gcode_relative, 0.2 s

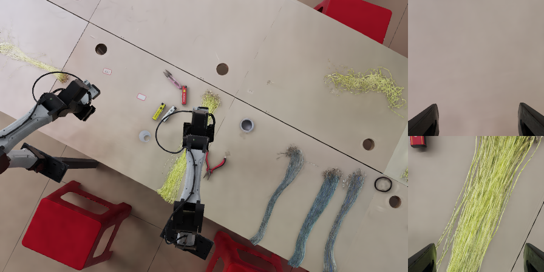R 420 -177 86, 29 11 -95, 40 -92 1, 71. L 296 262 93, 21 -5 -98, -25 -97 -1, 65. Camera 290 -242 1523, 8 2 -100, 46 -89 2

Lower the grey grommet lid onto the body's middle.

T1 G91 G1 X-16.2 Y24.5 Z-0.8 A-0.2 B0.6 C3.3 S71.7
T2 G91 G1 X-0.2 Y-0.4 Z-1.0 A0.0 B0.2 C0.0 S66.1
